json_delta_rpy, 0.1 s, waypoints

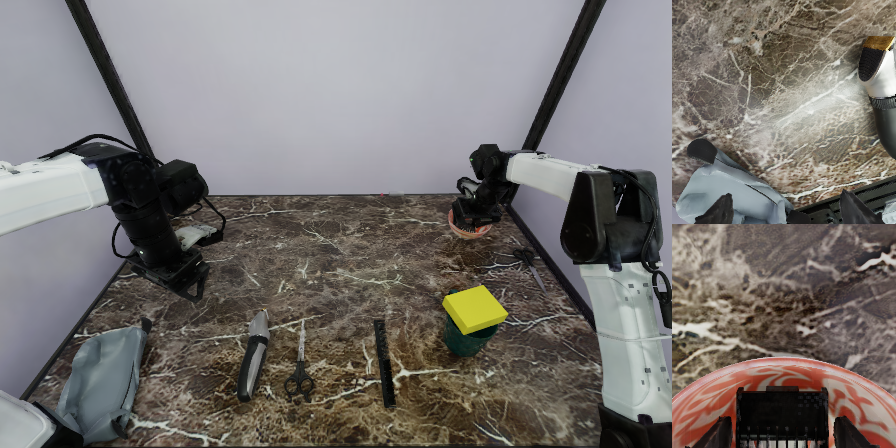R 545 -365 39, 31 1 -95, 6 -100 1, 60. L 240 281 151, -1 1 -100, -45 -89 0, 63. Camera -88 1 581, 76 0 -65, 0 -100 -1

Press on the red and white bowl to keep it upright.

{"right": {"position": {"x": -0.9, "y": 0.4, "z": 6.3}, "rotation": {"roll": -0.1, "pitch": -0.7, "yaw": -0.2}, "grip": 0.67}, "left": {"position": {"x": 0.0, "y": 0.2, "z": 0.0}, "rotation": {"roll": -0.1, "pitch": -0.3, "yaw": -0.1}, "grip": 0.71}}
